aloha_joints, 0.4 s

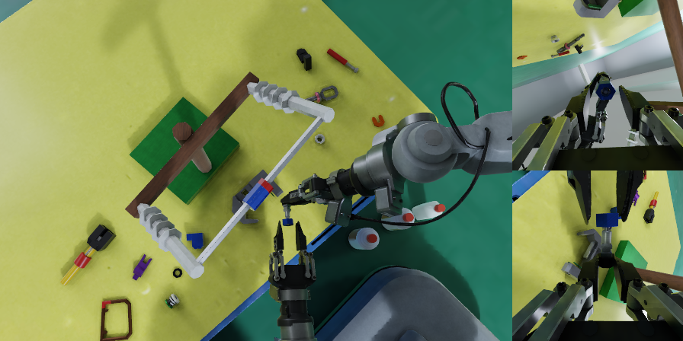R joints -2 36 -46 108 -9 -2 -42, 485 -18 159, 35 61 -71, 57 47 68, 20. L joints 54 -37 25 -118 159 -2 16, 446 16 167, 76 -64 -15, 65 70 30, 35. Camera 463 91 957, 14 -13 -98, -67 -74 0
[0.936, -0.651, 0.435, -2.054, 2.776, -0.027, 0.283, 0.34, -0.041, 0.625, -0.798, 1.888, -0.151, -0.036, -0.725, 0.20]

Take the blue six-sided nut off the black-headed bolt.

[0.904, -0.642, 0.473, -2.053, 2.763, -0.022, 0.301, 0.33, -0.041, 0.625, -0.798, 1.888, -0.151, -0.036, -0.725, 0.00]
